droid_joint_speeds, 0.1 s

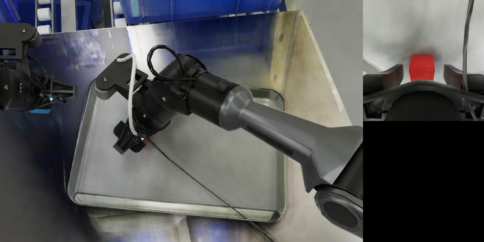R joints 43 135 -115 -1 51 -2, 419 66 32, 30 28 -91, -70 71 -2, 74. L joints -8 110 -76 0 28 0, 475 233 83, 54 -8 -84, 17 99 1, 32. Camera 8 54 710, 51 -7 -86, -14 -99 0

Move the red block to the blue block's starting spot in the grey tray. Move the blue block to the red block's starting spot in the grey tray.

[-0.11, -0.48, 0.71, -0.03, -0.24, 0.04, 0.00, -0.31, -0.04, 0.05, 0.04, -0.01, -0.05, 1.00]
